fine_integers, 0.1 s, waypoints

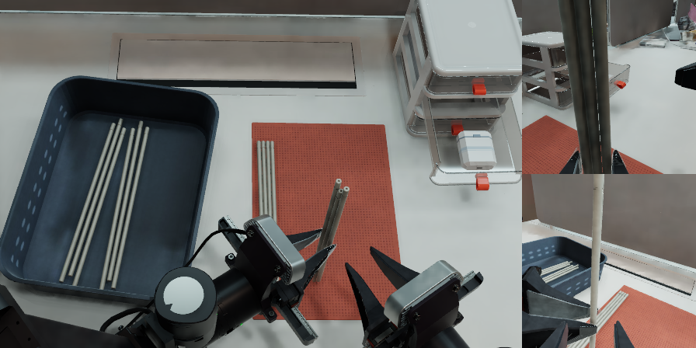R 272 -148 182, 84 54 -5, 54 -84 7, 28. L 316 -105 137, 56 -83 -3, -83 -56 1, 18. Camera 4 0 861, 49 -5 -87, -2 -100 5
27234,-14800,18152,-19517,-6442,-18947,2755,31626,-10542,13662,16586,-8737,16023,1836

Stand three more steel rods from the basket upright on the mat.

28016,-14465,18483,-19552,-6242,-19090,2830,31542,-10637,14263,16016,-8554,16319,0
